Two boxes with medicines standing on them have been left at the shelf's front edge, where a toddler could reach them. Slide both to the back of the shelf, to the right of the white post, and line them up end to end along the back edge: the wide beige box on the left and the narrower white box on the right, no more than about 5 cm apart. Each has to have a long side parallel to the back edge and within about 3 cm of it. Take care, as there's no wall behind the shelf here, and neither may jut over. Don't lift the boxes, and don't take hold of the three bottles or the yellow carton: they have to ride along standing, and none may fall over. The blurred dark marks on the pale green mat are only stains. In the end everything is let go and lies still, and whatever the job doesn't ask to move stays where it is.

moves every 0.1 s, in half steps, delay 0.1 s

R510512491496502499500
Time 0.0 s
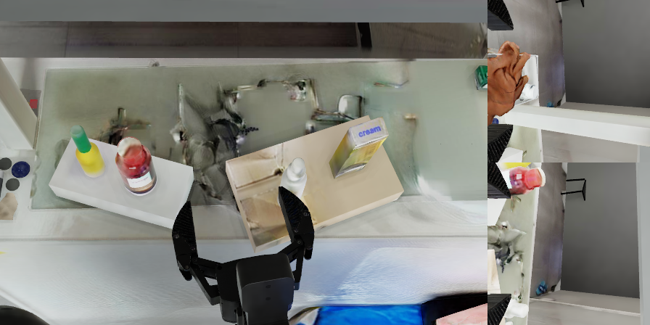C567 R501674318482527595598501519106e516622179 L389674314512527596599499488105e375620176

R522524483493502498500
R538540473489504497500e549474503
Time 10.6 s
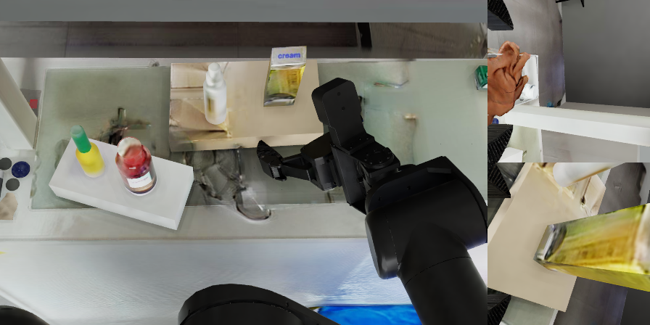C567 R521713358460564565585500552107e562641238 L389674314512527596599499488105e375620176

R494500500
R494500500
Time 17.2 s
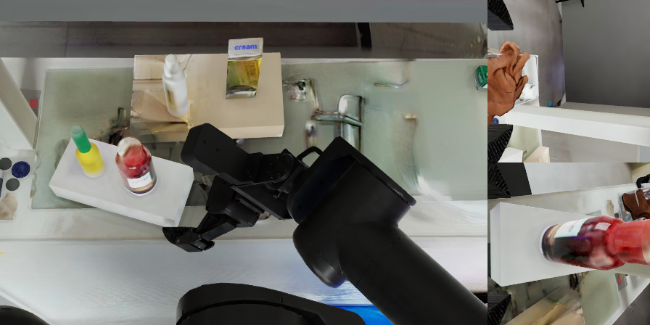C567 R477712328433571520528500596107e565637248 L389674314512527596599499488105e375620176

R479498506500498500494
R492498500500500500488
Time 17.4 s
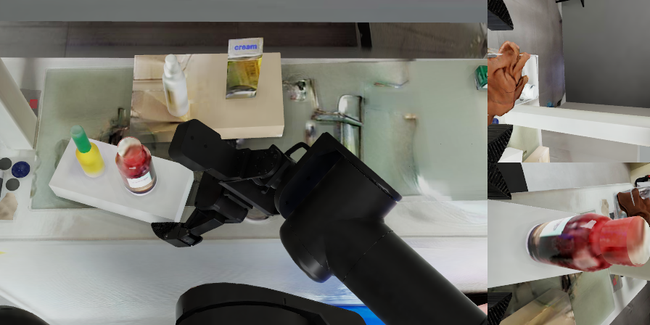C567 R474711329432571519527500596103e564640249 L389674314512527596599499488105e375620176

R498498499500500500488
R498500499500500500488
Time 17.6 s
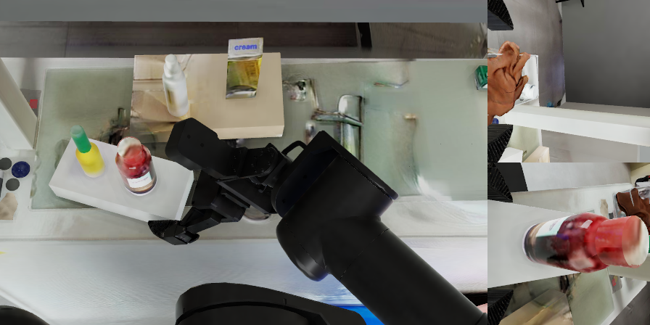C567 R474711329432571519527500596095e563640250 L389674314512527596599499488105e375620176

R500498500500500500488
R498498501500500500489
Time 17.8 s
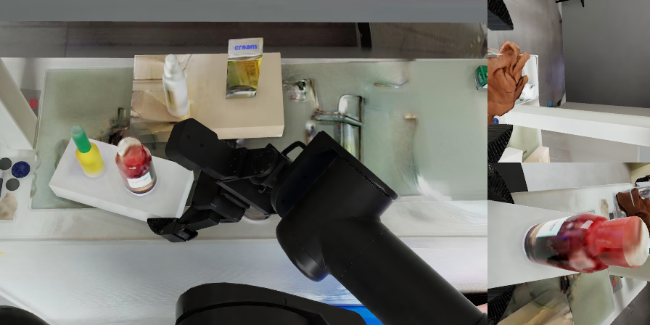C567 R474711329432571519527500596090e563640250 L389674314512527596599499488105e375620176

R500500500500500500492
R500500500500500500495
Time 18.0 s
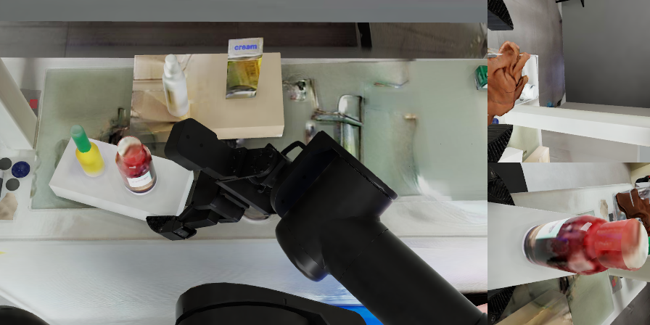C567 R474711328432571519527500596085e563640250 L389674314512527596599499488105e375620176

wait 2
R500500500500500500506
hold
R506500500
R512500499
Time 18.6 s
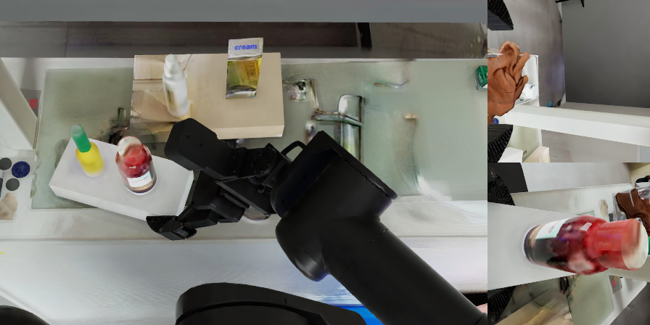C567 R474711328432571519527500596085e563640249 L389674314512527596599499488105e375620176

R522500498500498500500
R531500498500496500500
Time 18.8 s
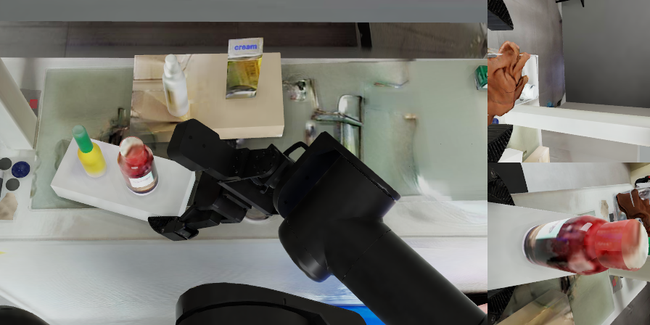C567 R475711328432571519526500596085e564639249 L389674314512527596599499488105e375620176

R539500498500496500500
R545500498500496500500
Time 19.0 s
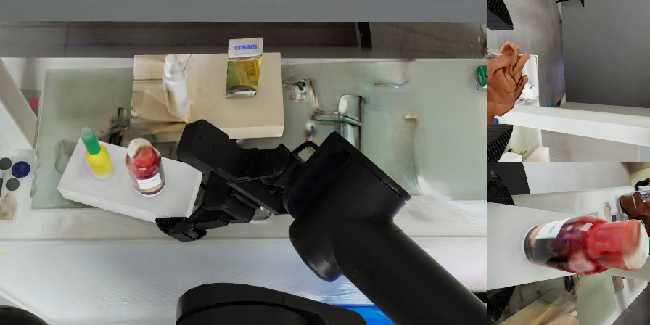C567 R479711328432571518525500597085e566636249 L389674314512527596599499488105e375620176

R553500496499496498500
R557500497499496498500
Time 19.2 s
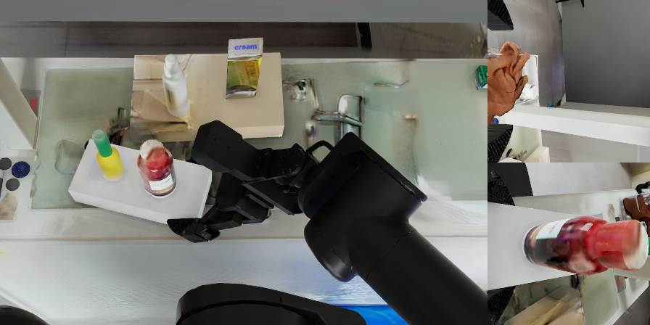C567 R483711327431571516523500597085e568634248 L389674314512527596599499488105e375620176

R560500498500494500500
R560500500
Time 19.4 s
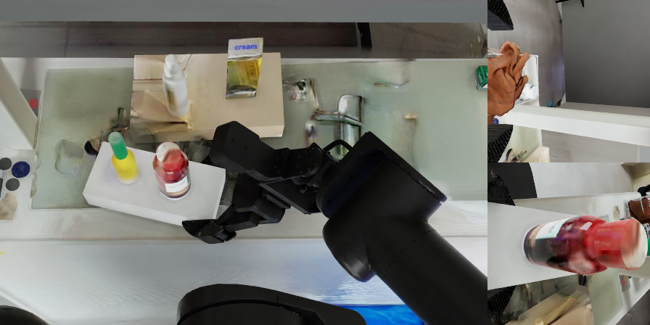C567 R489711327431571515521500598085e569631247 L389674314512527596599499488105e375620176

R560502500501496498500
R560502500
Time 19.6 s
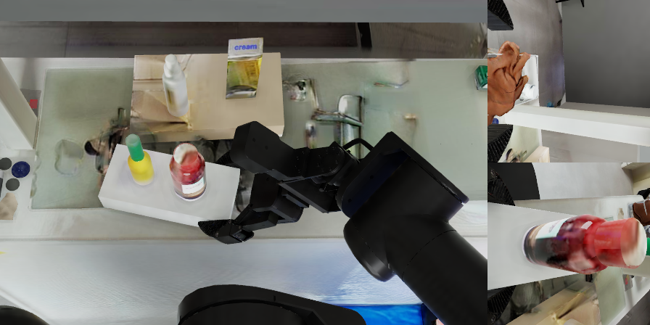C567 R493711327431570514520500598085e570628247 L389674314512527596599499488105e375620176

R560502500499496498500
R563502501
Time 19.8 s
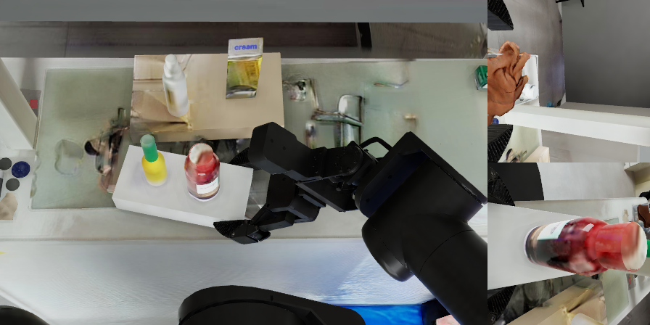C567 R499711327430571513518499598085e572626247 L389674314512527596599499488105e375620176

R561502504499498498500
R561502504
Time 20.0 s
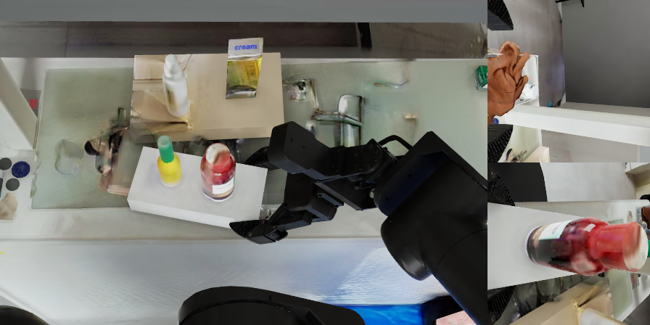C567 R505711327430571512517500599085e572624247 L389674314512527596599499488105e375620176

R561502504499498498500
R561502504
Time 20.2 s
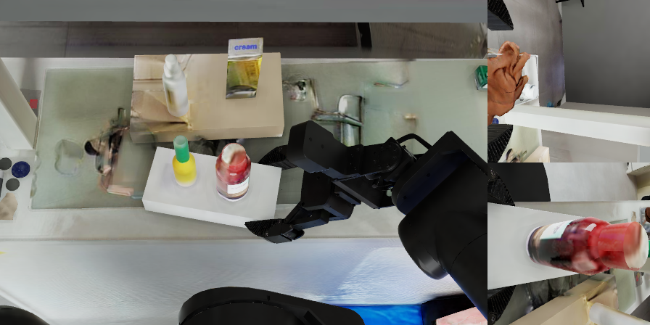C567 R509711327430571512516499599085e573623247 L389674314512527596599499488105e375620176

R561502504499498498500
R561502504
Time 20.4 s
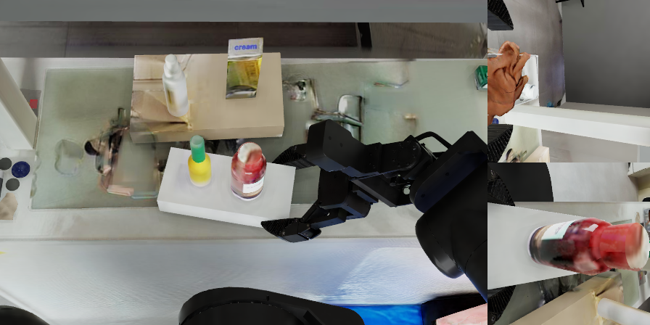C567 R515711327430571511515500599085e573622247 L389674314512527596599499488105e375620176

R562502506
R562502506499500498500
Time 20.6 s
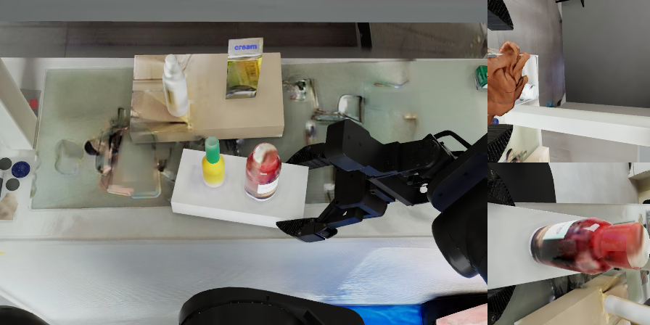C567 R521711328430571510514500599085e573622247 L389674314512527596599499488105e375620176

R561502504
R559502504
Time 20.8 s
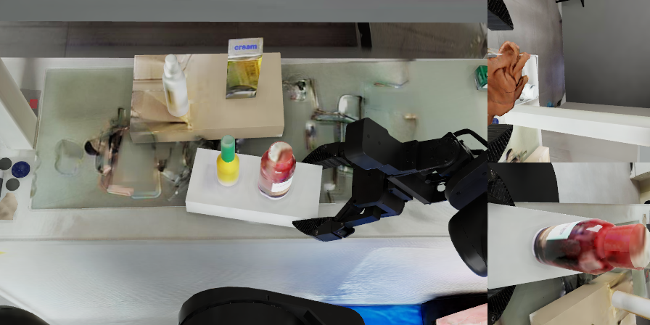C567 R527711328430571510514500599085e573623248 L389674314512527596599499488105e375620176

R559502504500500500500
R560502506
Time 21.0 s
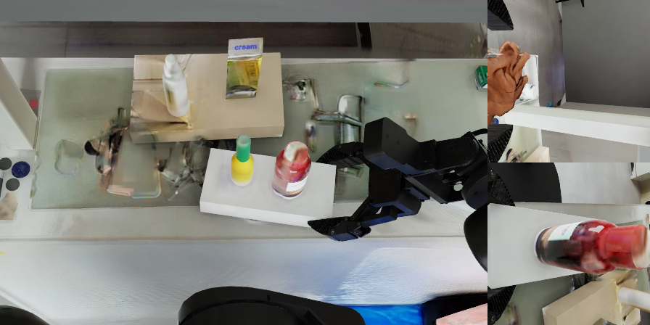C567 R533711328430571509513500599085e573624248 L389674314512527596599499488105e375620176

R558502507
R559502502
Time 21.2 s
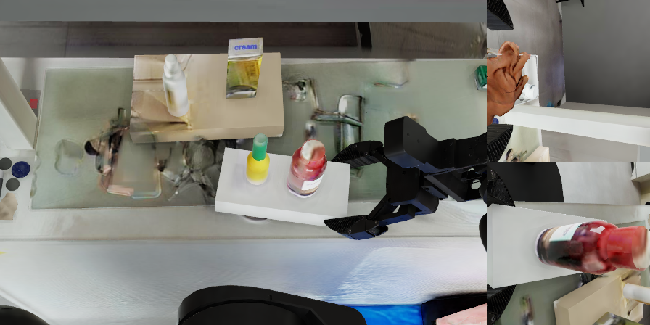C567 R538711328430571510513500599085e572625249 L389674314512527596599499488105e375620176

R557502503
R555502504
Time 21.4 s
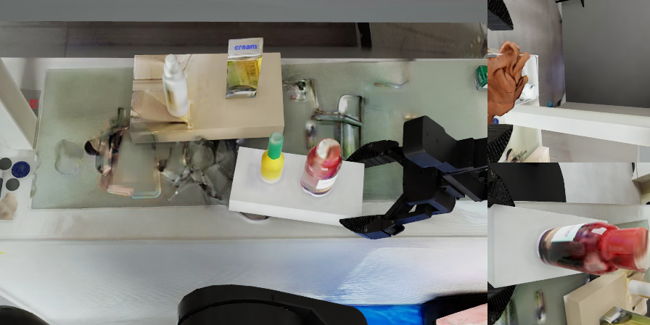C567 R544711328430571510513500599085e571627250 L389674314512527596599499488105e375620176

R552502507
R548502510
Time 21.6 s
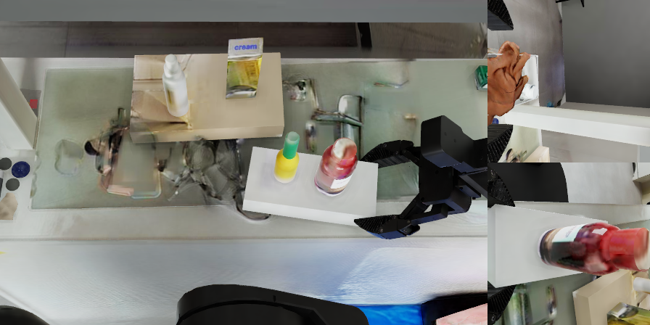C567 R549710329430571509513500599085e570629252 L389674314512527596599499488105e375620176

R543502513499504498500
R538502517
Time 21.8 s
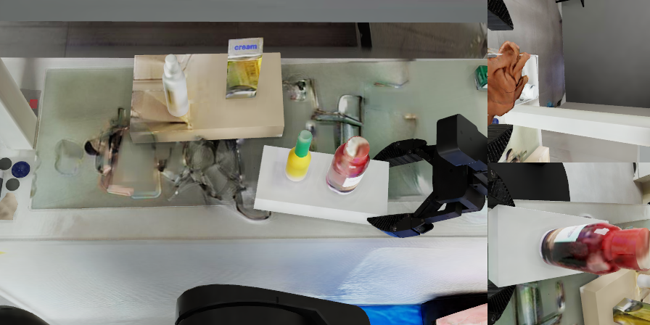C567 R553711330430571510514500599085e569630254 L389674314512527596599499488105e375620176

R532502520500504500500
R530502525
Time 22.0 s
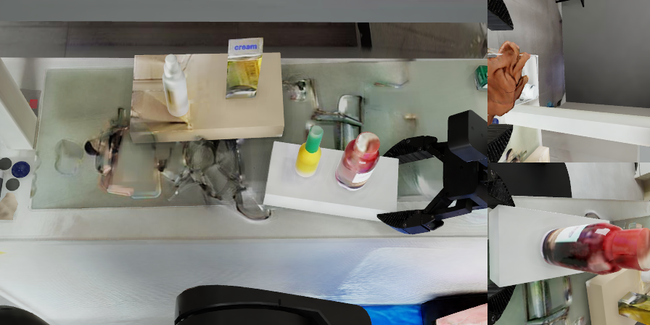C567 R556711331430571510514500599085e568632257 L389674314512527596599499488105e375620176

R525500530502506499500
R519500530
